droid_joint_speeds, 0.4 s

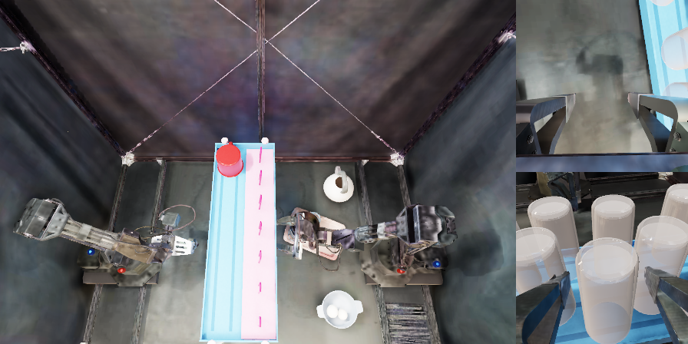R joints -8 2 58 0 -49 0, 60 -40 162, 13 97 -20, 99 -14 1, 63. L joints -13 -31 66 36 50 -117, 44 272 83, 36 -28 -89, -17 -96 23, 62. Camera -208 -7 1213, 43 2 -90, 1 -100 -1

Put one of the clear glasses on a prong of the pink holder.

[0.00, 0.26, -0.16, 0.00, -0.09, 0.00, 0.00, 0.00, 0.00, 0.00, 0.00, 0.00, 0.00, 0.01]
